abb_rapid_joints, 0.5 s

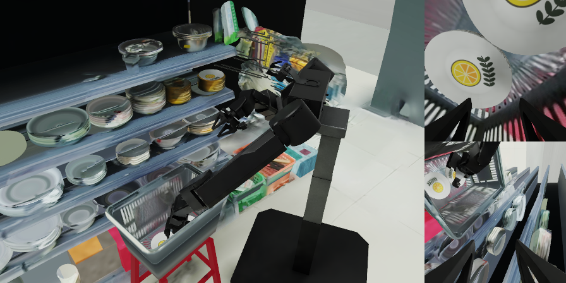R joints -35 25 43 -126 10 62 37, 354 14 2, 51 69 -51, 37 35 86, 50. L joints 46 -28 -98 43 33 -24 -34, 429 312 -405, 12 15 -98, -94 -29 -16, 58. Camera -118 1235 844, 31 -77 -56, -93 -37 0
T_ROB_R: MoveAbsJ [-34.6,24.6,42.7,-126.2,10.5,62.0,36.5], vmax, fine, tool0;
T_ROB_R: g_MoveTo 49.9;
T_ROB_L: MoveAbsJ [45.9,-28.3,-97.9,42.9,33.0,-23.8,-33.6], vmax, fine, tool0;
T_ROB_L: g_MoveTo 58.0;

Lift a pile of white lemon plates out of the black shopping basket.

T_ROB_R: MoveAbsJ [-42.0,22.5,47.6,-124.0,11.3,68.4,33.5], vmax, fine, tool0;
T_ROB_R: g_MoveTo 50.2;
T_ROB_L: MoveAbsJ [45.9,-27.2,-97.9,42.0,32.6,-23.9,-33.8], vmax, fine, tool0;
T_ROB_L: g_MoveTo 59.3;
